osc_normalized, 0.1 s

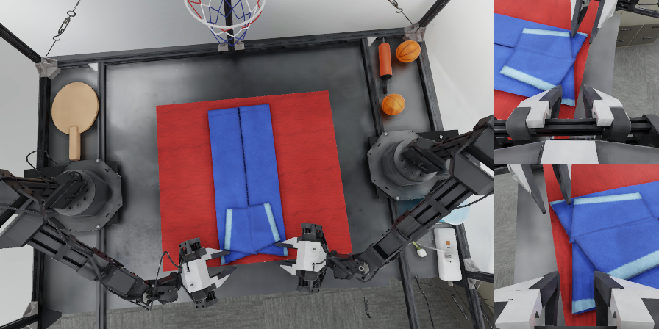R -206 -61 127, 11 77 -63, 98 -20 -7, 31. L -212 62 127, 15 -79 -60, -97 -23 6, 31. Camera -127 9 938, 18 -2 -98, -9 -100 0

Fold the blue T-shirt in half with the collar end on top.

[-0.012, -0.016, -0.005, 0.000, 0.000, 0.000, 1.00, 0.000, -0.011, 0.000, -0.009, -0.002, 0.000, 1.00]
